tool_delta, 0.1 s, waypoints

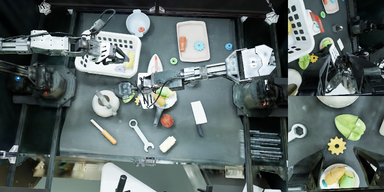R -20 944 246, -30 95 -3, -13 -1 99, 59. L -76 758 340, 80 59 7, 59 -78 -20, 33. Camera 1003, 0 97 26, 100 0 0

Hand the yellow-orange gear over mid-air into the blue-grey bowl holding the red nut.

R499499504500499499501 L500500500499500500499
